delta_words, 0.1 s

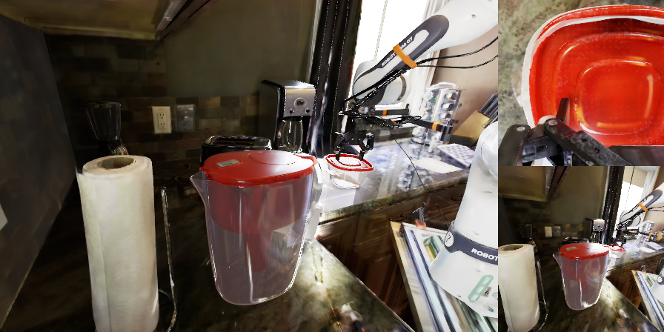R 387 303 858, -2 100 4, -100 -2 -9, 88. Camera 399, 1 36 93, 100 -3 0

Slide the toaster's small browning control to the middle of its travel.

R left 29 up 39 near 14 ccw 1 open 1
